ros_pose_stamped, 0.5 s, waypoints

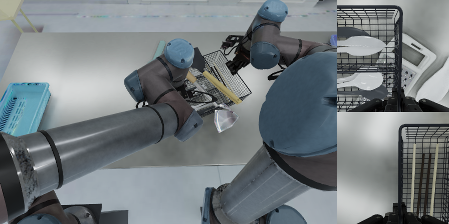R 582 -320 110, 9 3 -100, -36 93 0, 6. L 466 -29 104, 18 7 -98, -36 93 0, 5. Camera 67 -4 764, 44 -3 -90, -4 -100 2
right_pose: {position: {x: 0.5822, y: -0.3200, z: 0.1098}, orientation: {x: -0.184, y: 0.982, z: 0.009, w: 0.049}}
right_gripper: {position: 0.0064}
left_pose: {position: {x: 0.4664, y: -0.0294, z: 0.1040}, orientation: {x: -0.183, y: 0.978, z: 0.019, w: 0.098}}
left_gripper: {position: 0.0053}

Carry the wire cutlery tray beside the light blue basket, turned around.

right_pose: {position: {x: 0.6061, y: -0.1111, z: 0.1117}, orientation: {x: -0.383, y: 0.922, z: 0.019, w: 0.044}}
right_gripper: {position: 0.0000}
left_pose: {position: {x: 0.3830, y: 0.1084, z: 0.1027}, orientation: {x: -0.382, y: 0.919, z: 0.040, w: 0.094}}
left_gripper: {position: 0.0000}
